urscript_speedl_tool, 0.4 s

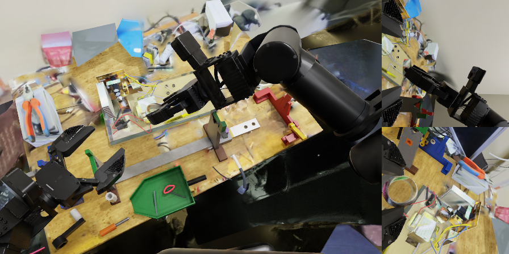R -88 638 328, -73 69 3, 44 43 79, 50. L -178 560 225, 56 18 81, 82 7 -57, 75. Camera 823, 0 91 41, 100 0 0

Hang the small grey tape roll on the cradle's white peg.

speedl(in_tool([0.013, -0.126, -0.041, 0.19, 0.10, 0.38]), a=5) # right
rq_move(235) # right
speedl(in_tool([0.029, 0.062, 0.011, -0.25, 0.19, 0.15]), a=5) # left
rq_move(20) # left
